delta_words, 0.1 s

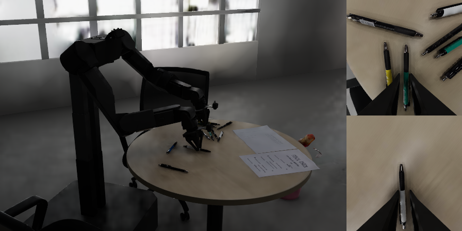R 119 782 1695, 30 94 -16, -46 0 -89, 22. L 178 784 2019, 30 94 -15, -46 1 -89, 22. Camera 797, 0 34 94, 100 0 0

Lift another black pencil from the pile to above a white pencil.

R open 1 L right 2 up 4 near 1 tipright 1 open 1
